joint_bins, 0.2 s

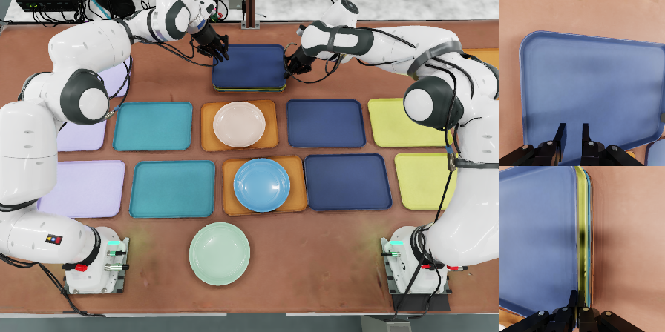R joints 15 51 13 -81 22 138 7, 669 -134 55, 0 44 -90, 0 -90 -44, 4. L joints -11 57 -22 -64 -7 128 -19, 712 117 109, 1 -43 -90, 2 -90 43, 21. Camera -102 10 1043, 36 1 -93, 0 -100 -1

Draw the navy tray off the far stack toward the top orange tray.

127 125 128 127 128 126 128 0 128 128 128 128 128 128 128 62
